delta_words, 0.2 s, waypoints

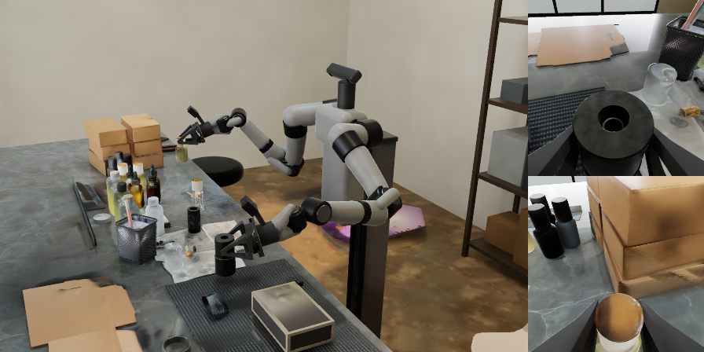R -330 647 2186, -92 35 -16, -17 0 99, 33. L -98 663 1299, -95 28 -11, -12 -3 99, 50. Base. Camera 758, 0 34 94, 100 0 0

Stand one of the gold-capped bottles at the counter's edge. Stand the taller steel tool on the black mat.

R right 4 down 12 away 2 close 12 L left 1 down 9 near 22 tipnear 1 ccw 2 tipleft 1 close 15 B500500500
